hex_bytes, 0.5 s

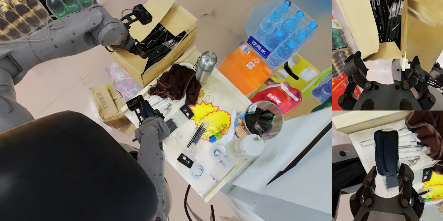R -73 1051 173, -9 93 36, 87 -10 48, 61. L -123 880 431, 27 94 22, 65 0 -76, 120. Camera 1083, -1 98 19, 100 1 0

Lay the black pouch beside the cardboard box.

7EA7D58B2800801807B63800800800800800800008
